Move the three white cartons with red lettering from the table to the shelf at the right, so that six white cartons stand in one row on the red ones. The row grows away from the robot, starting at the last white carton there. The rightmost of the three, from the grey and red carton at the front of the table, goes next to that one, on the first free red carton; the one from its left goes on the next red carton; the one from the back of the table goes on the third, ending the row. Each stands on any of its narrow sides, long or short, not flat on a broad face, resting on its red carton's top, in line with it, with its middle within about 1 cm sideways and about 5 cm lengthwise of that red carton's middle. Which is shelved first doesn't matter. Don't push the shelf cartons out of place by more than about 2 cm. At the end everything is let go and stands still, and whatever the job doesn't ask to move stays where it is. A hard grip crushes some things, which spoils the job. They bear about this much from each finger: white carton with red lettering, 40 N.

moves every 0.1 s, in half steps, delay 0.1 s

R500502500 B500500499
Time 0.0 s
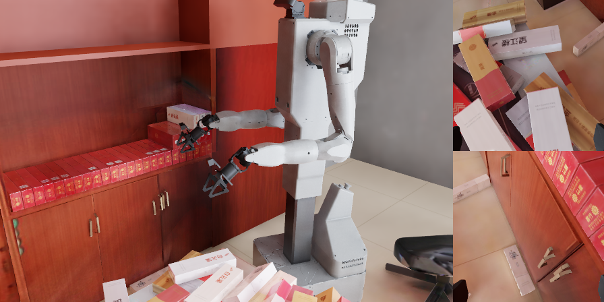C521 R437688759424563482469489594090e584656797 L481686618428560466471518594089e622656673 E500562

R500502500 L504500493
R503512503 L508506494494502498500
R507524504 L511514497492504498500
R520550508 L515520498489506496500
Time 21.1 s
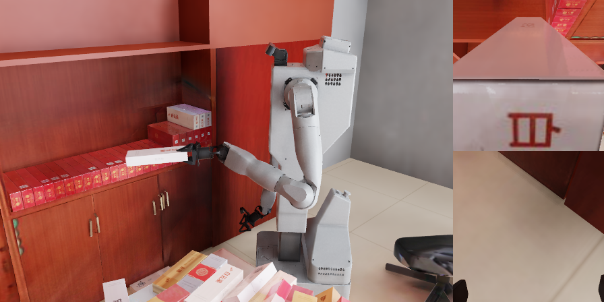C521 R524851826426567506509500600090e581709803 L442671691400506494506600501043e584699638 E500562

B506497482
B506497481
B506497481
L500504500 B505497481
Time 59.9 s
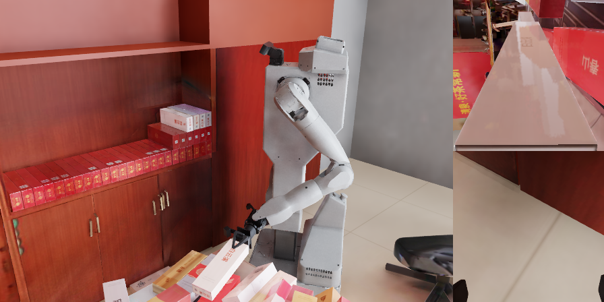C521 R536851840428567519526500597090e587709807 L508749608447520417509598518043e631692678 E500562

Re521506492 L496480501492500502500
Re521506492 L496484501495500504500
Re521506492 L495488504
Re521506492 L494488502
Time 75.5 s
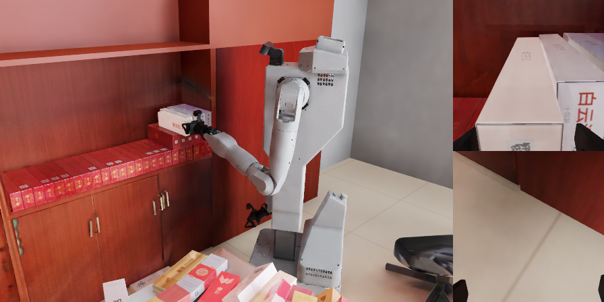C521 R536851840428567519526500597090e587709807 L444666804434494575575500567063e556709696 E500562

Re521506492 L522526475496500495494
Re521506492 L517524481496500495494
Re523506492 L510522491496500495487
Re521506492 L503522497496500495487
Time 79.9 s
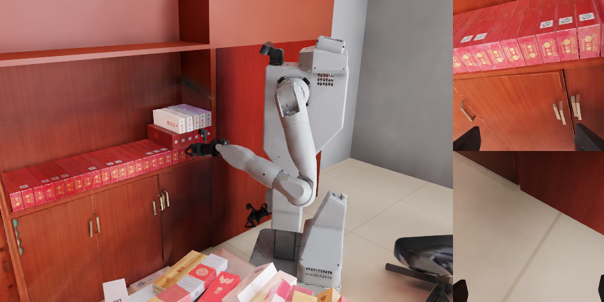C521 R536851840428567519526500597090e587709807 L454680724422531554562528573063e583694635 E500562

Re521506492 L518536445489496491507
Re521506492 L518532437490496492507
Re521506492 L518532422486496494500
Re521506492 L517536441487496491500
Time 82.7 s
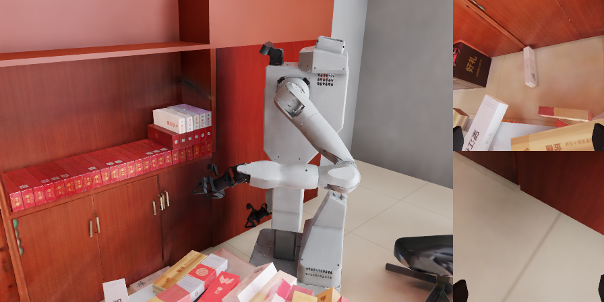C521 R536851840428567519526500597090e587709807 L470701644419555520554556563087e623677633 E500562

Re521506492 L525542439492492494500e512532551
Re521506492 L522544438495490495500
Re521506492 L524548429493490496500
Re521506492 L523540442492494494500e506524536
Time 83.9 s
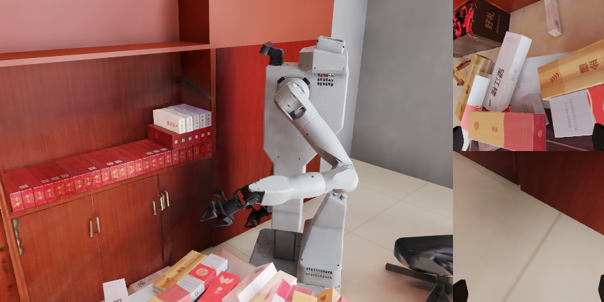C521 R536851840428567519525500597090e587709807 L481716609420560500550567554087e626686649 E500562

Re521506492 L525536439492492494500e490522524
Re521506492 L524540435493490496500
Re521506492 L524546435491492496500
Re521506492 L523540446493494496500
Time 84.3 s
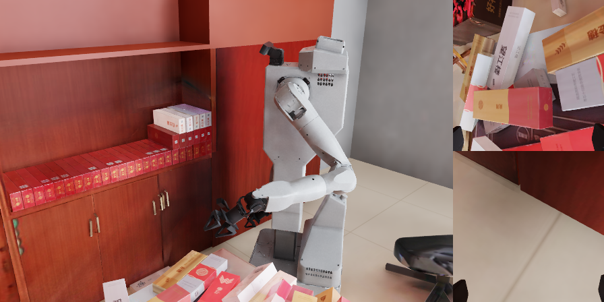C521 R536851840428567519525500597090e587709807 L484722597421561493550570551087e624688651 E500562

Re521506492 L522536444493494496500e487516512
Re521506492 L525536433491492496500e483520513
Re521506492 L526542422491488496500
Re521506492 L520540451495492495500
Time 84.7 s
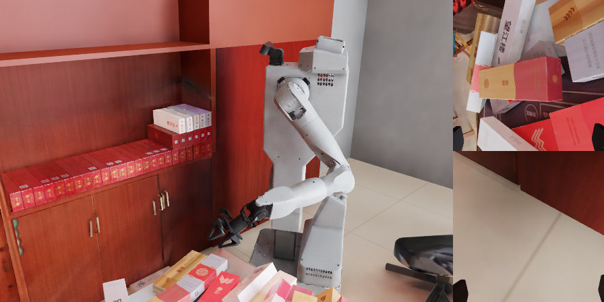C521 R536851840428567519525500597090e587709807 L488725587422561488549573547087e623689652 E500562

Re521506492 L522540451495494495500
Re521506492 L524538435491494496500e486510495
Re521506492 L525542425488492495500e482510495
Re521506492 L521534442493492496500
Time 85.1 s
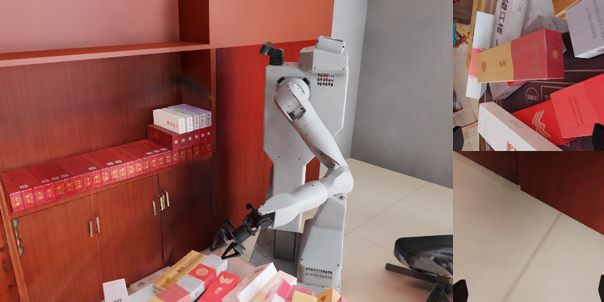C521 R536851840428567519525500597090e587709807 L492732576423561481549575544087e621689650 E500562

Re521506492 L519534447493494498500
Re521506492 L522536438491494496500
Re521506492 L527540424488492495500
Re521506492 L522534444493492496500e483508492
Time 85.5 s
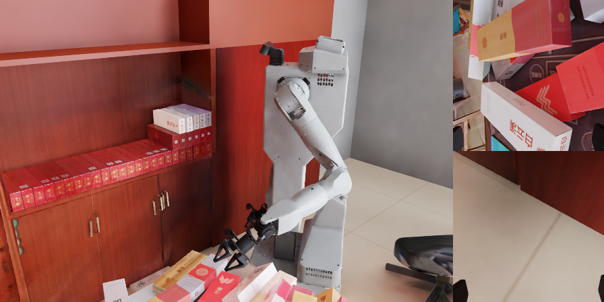C521 R536851840428567519525500597090e587709807 L494736566424560476548578541087e619690649 E500562

Re521506492 L520530443493492498500e481508493
Re521506492 L520534436491492498500
Re523506492 L527542426488492495500
Re521506492 L524534444493494496500
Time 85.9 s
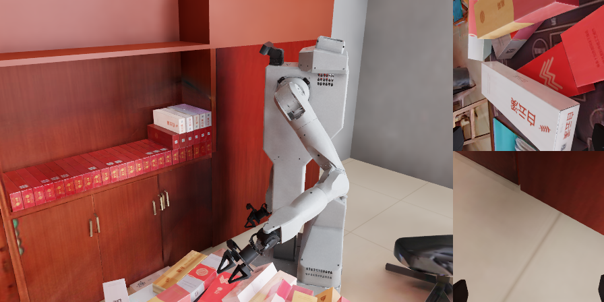C521 R536851840428567519525500597090e587709807 L498742554426559469548580536087e615690646 E500562

Re521506492 L521530447493494496500
Re521506492 L520530445491494496500
Re521506492 L518530445491494496500
Re521506492 L518526453493494498500
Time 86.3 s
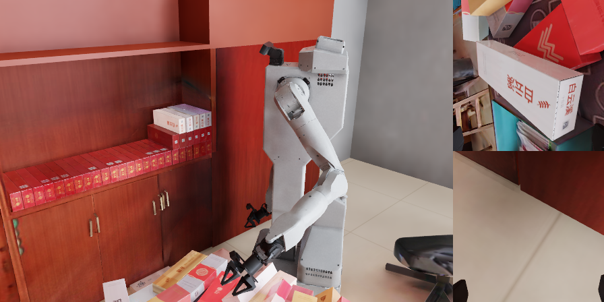C521 R536851840428567519525500597090e587709807 L501746545427558464549581533087e613690643 E500562

Re521506492 L514520467495494497500
Re521506492 L512518474
Re521506492 L512516474498496499500
Re521506492 L513516473496496499500
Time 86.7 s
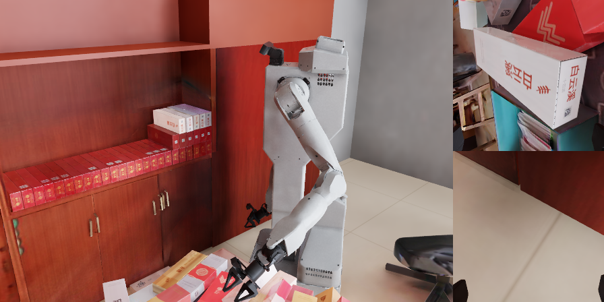C521 R536851840428567519525500597090e587709807 L503749539428558461549582531087e611689640 E500562

Re521506492 L512516476495496497500
Re521506492 L513516478497496497500
Re521506492 L511514478
Re521506492 L510512483
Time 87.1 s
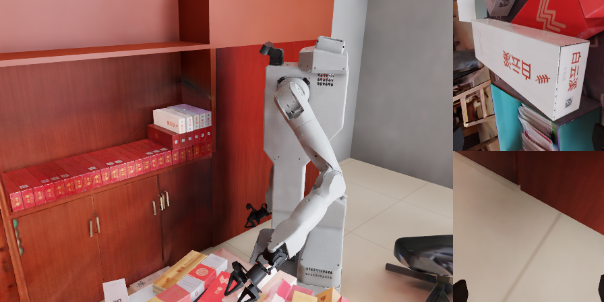C521 R536851840428567519525500597090e587709807 L504750535428557459549582530087e609689639 E500562

Re521506492 L508512485
Re521506492 L510512485498496499500
Re521506492 L509510487
Re521506492 L508510490
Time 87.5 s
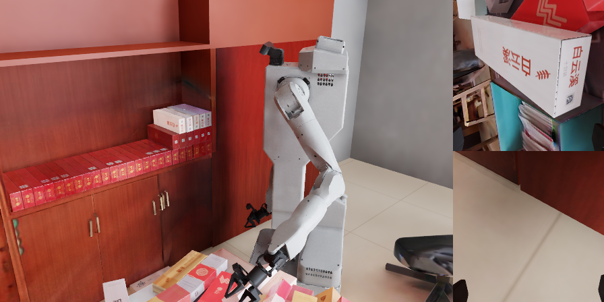C521 R536851840428567519525500597090e587709807 L505751533428556459548583529087e608689638 E500562

Re521506492 L508508492
Re521506492 L508508492
Re521506492 L508508492
Re521506492 L508508492
Re521506492 L507508496
Re521506492 L505506496
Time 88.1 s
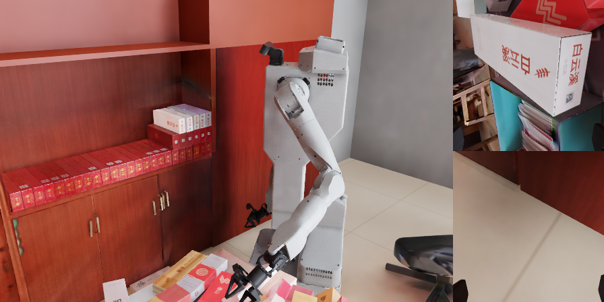C521 R536851840428567519525500597090e587709807 L505751533429556458548583529087e608689638 E500562

Re521506492 L503504497
Re523506492 L502506499
Re521506492 L502504499
Re521506492
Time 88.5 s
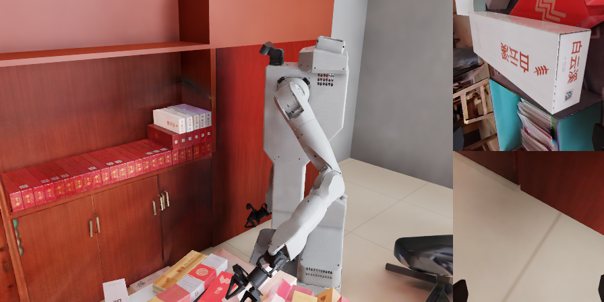C521 R536851840428567519525500597090e587709807 L505752533429557458548582529087e608689638 E500562

Re521506492
Re521506492
Re521506492
L498504501
L498506499
Re521506492 L493516498
Re521506492 L488524495
Re521506492 L476536496
Re521506492 L469542494
Re521506492 L464548491
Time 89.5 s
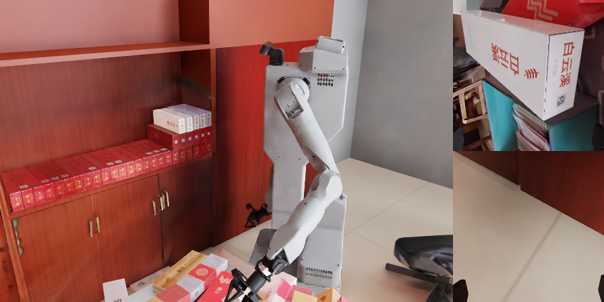C521 R536851840428567519525500597090e587709807 L505756532430557457549582529087e605689637 E500562

Re521506492 L464550489
Re521506492 L464546489
Re521506492 L464544489501502502500
Re521506492 L463534487
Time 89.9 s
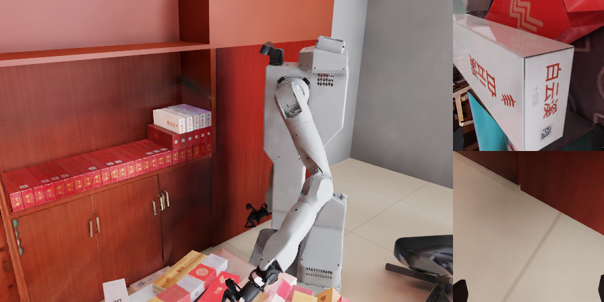C521 R536851840428567519525500597090e587709807 L498767530430557457549582529087e594691634 E500562

Re521506492 L465526485499502504500
Re521506492 L462516481496502507500
Re521506492 L466514480497500505500
Re521506492 L467514484497500505500
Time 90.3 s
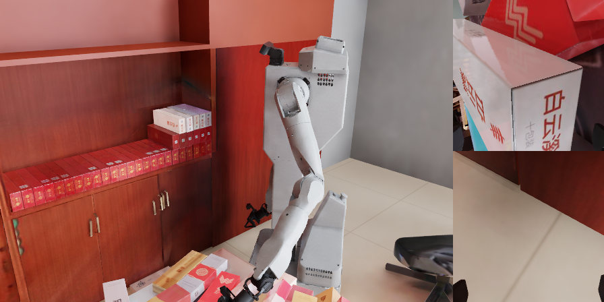C521 R536851840428567519525500597090e587709807 L493771527428554457547584527087e585691631 E500562

Re521506492 L465510485498500507500
Re521506492 L467512484498500507500
Re521506492 L466512482498500507500
Re521506492 L469506486498500507495
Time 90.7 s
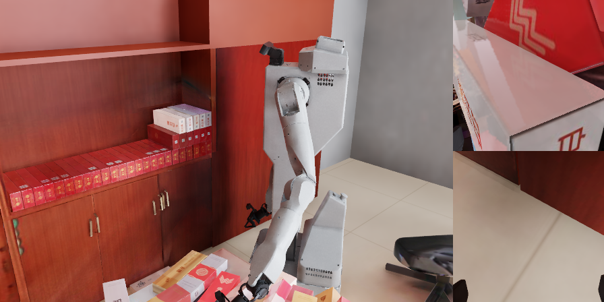C521 R536851840428567519525500597090e587709807 L487774524426550456543587525087e574690629 E500562

Re521506492 L472498487498500507495
Re521506492 L481484493494500510487
Re521506492 L493476498494500510487
Re521506492 L497468503494500514487
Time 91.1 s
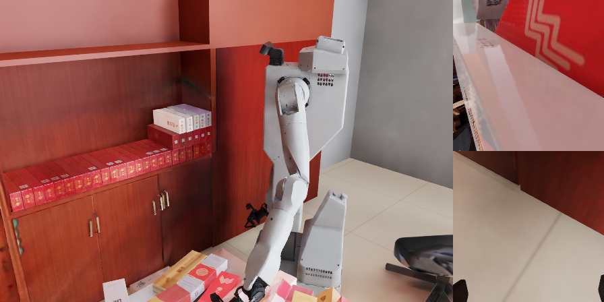C521 R536851840428567519525500597090e587709807 L482773522423545455539589523074e567688627 E500562

Re521506492 L507470502493500512487
Re521506492 L511472501495500512487
Re521506492 L505472503494500510487
Re521506492 L502474501496500509487
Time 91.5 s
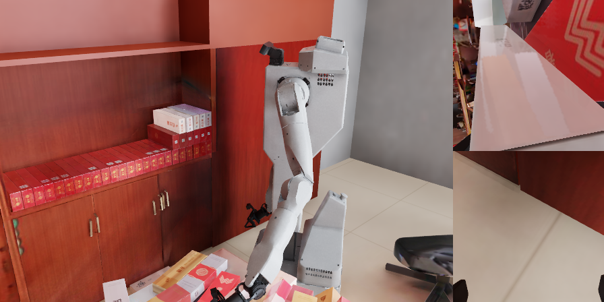C521 R536851840428567519526500597090e587709807 L482766522420537454532593518056e571690628 E500562

Re521506492 L503478503498500507487
Re521506492 L504478501498498507487
Re521506492 L505482503497500505487
Re523506492 L507490502497500505487e520500497
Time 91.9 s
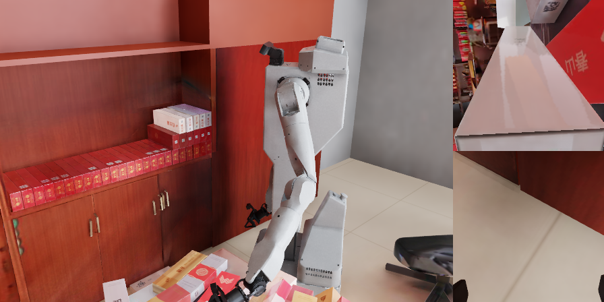C521 R536851840428567519526500597090e587709807 L481759522417531453527595515045e576690629 E500562

Re521506492 L504492501499500504487e517498495
Re521506492 L505494496499498502494
Re521506492 L499494498499500502494
Re521506492 L499490498499500504494
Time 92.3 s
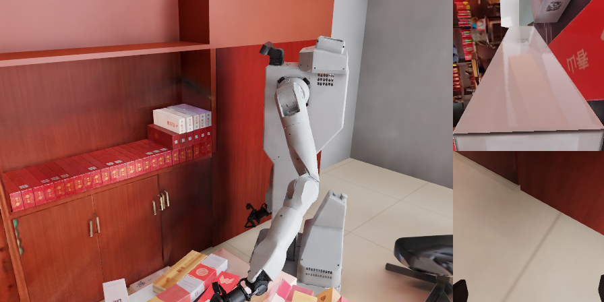C521 R536851840428567519526500597090e587709807 L482759523417529452525596514044e579690629 E500562

Re521506492 L502486499499500504504
Re521506492 L504474501496498507500
Re521506492 L507466502495498512500
Re521506492 L507460502495500514500
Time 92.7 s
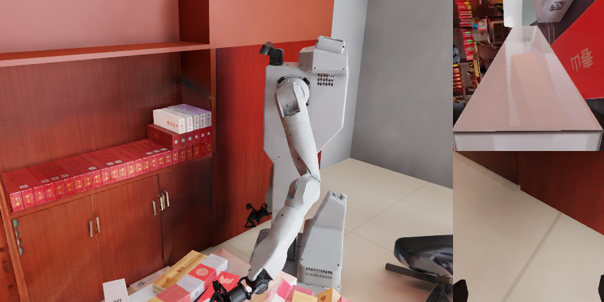C521 R536851840428567519526500597090e587709807 L483757523417528452525596513044e581690630 E500562

Re521506492 L507458502495500514500
Re521506492 L504456499494500514500
Re521506492 L500458500494500514500
Re521506492 L500470500497498511500
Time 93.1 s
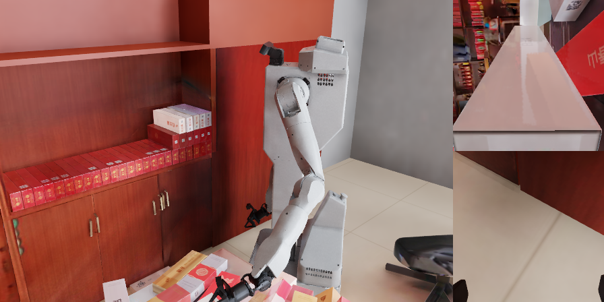C521 R536851840428567519526500597090e587709807 L485752524416523452520597511043e585691631 E500562

Re521506492 L499474498496498509500
Re521506492 L497480497498500509500
Re521506492 L497480497498500507500
Re521506492 L496482495498500507500
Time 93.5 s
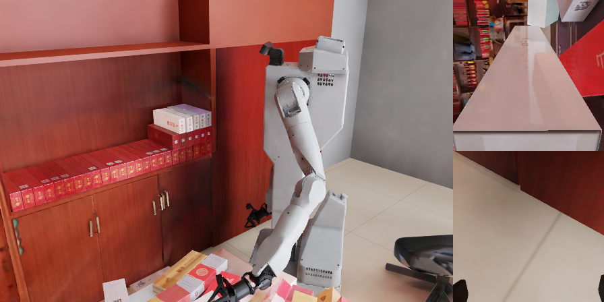C521 R536851840428567519526500597090e587709807 L485750525415520451518598510043e587691632 E500562

Re521506492 L496482495498500507500
Re521506492 L496484495498498507500
Re521506492 L496484495498498507500
Re521506492 L495488497
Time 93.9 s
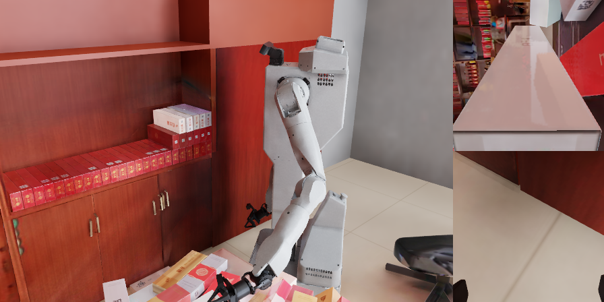C521 R536851840428567519526500597090e587709807 L485749524415519451516598509043e587691632 E500562

Re521506492 L496496499
Re521506492 L498500499
Re521506492
L500500500
L501500502
Re521506492 L497496511502502499500
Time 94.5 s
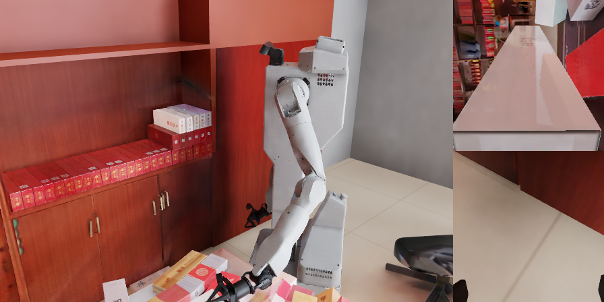C521 R536851840428567519526500597090e587709807 L485747524415517451515599509043e587691632 E500562

Re521506492 L495494518
Re521506492 L495490535506504498500
Re521506492 L496486545510506499500
Re521506492 L492478560513508501500
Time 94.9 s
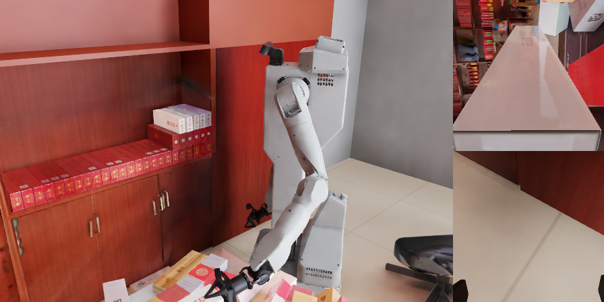C521 R536851840428567519526500597090e587709807 L483744528414519453515598512043e591691634 E500562

Re523506492 L491476565512506499500
Re521506492 L493482556510506499500
Re521506492 L493482556510506499500
Re521506492 L493478558512506499500
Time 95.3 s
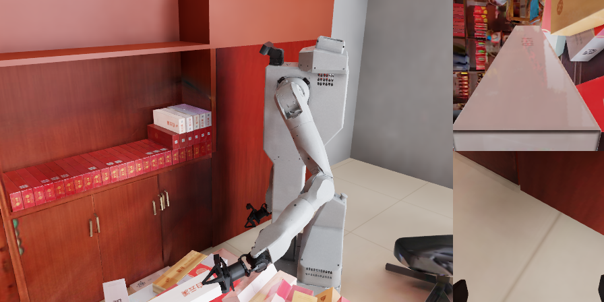C521 R536851840428567519526500597090e587709807 L480739539412522458516597518043e598693638 E500562

Re521506492 L487470568513508501500
Re521506492 L488470570513508501500e540498516
Re521506492 L487472568512508499500e537498513
Re521506492 L489472567512510499500
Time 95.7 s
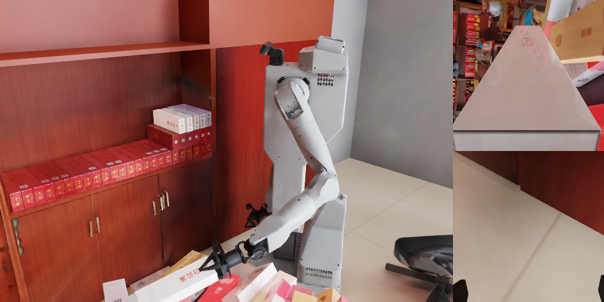C521 R536851840428567519526500597090e587709807 L477732552410526465517595527043e604693642 E500562

Re521506492 L497484542508506500500
Re521506492 L494484545508504500500
Re523506492 L491482556512506497500
Re521506492 L485470573513510501500
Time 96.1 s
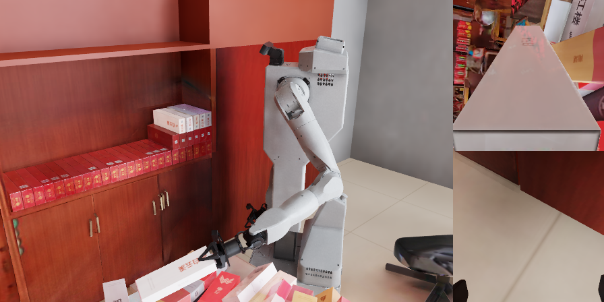C521 R536851840428567519526500597090e587709807 L476728561409530470519592533043e609692644 E500562

Re521506492 L490480548507506502500
Re521506492 L492484546508506500500
Re523506492 L491482556512506497500
Re521506492 L485470573512510499500
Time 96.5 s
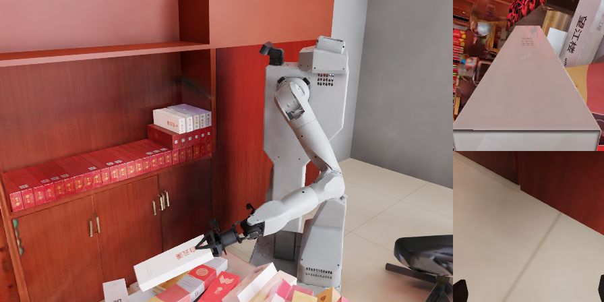C521 R536851840428567519526500597090e587709807 L473722572408531476520590539043e611692647 E500562

Re521506492 L489480551508506500500e514500505
Re521506492 L492484548508506500500
Re521506492 L492480554512506499500
Re521506492 L488470570512510499500
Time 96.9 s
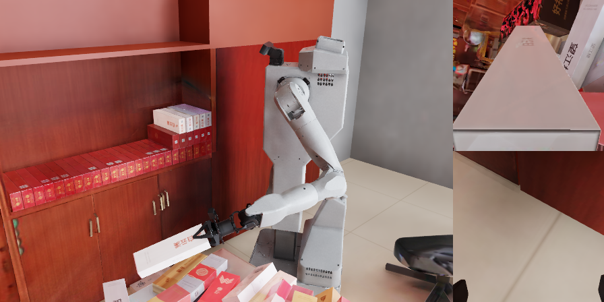C521 R536851840428567519526500597090e587709807 L470717582407533482522587544043e614692648 E500562

Re521506492 L489482551508508500500
Re521506492 L489484551508508500500
Re521506492 L489478557512506499500
Re521506492 L485468573513508501500
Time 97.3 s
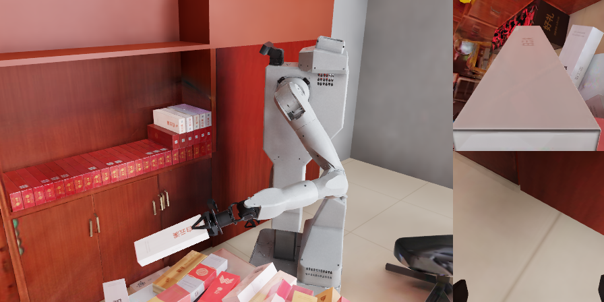C521 R536851840428567519526500597090e587709807 L468712592407535489525583549043e615692649 E500562

Re521506492 L488478553509508502500
Re521506492 L490482548508508500500
Re521506492 L488478555512506499500
Re521506492 L482468571513510501500
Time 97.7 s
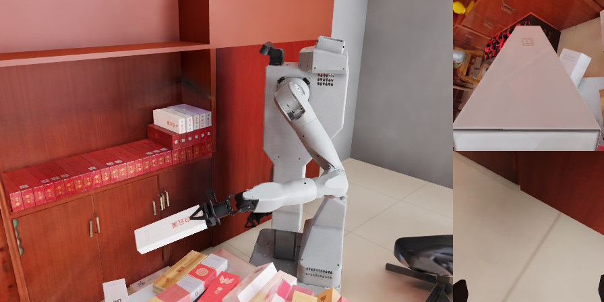C521 R536851840428567519526500597090e587709807 L466707601407535494527580553043e616692650 E500562

Re521506492 L486478554509508502500
Re521506492 L489480549508506500500
Re523506492 L488476555512506499500
Re521506492 L483468575515510500500
